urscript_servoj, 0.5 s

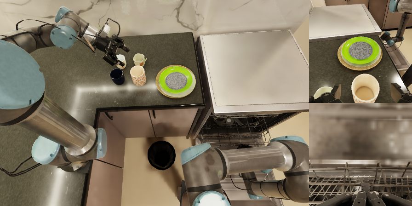R joints 16 14 80 -190 -54 -82, 481 -621 329, 56 20 -81, -34 94 0, 0. L joints -73 -93 -117 -76 48 -67, 502 205 1045, 11 -69 -72, -99 -16 0, 87. Camera 33 -155 1662, 40 21 -89, 33 -94 -7
servoj([0.2839, 0.2516, 1.4043, -3.3080, -0.9433, -1.4298]) # right
rq_move(254) # right
servoj([-1.2803, -1.6243, -2.0348, -1.3331, 0.8380, -1.1612]) # left
rq_move(1) # left

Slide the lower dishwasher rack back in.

servoj([0.3719, 0.2648, 1.3419, -3.3188, -0.9549, -1.3231]) # right
rq_move(255) # right
rq_move(0) # left
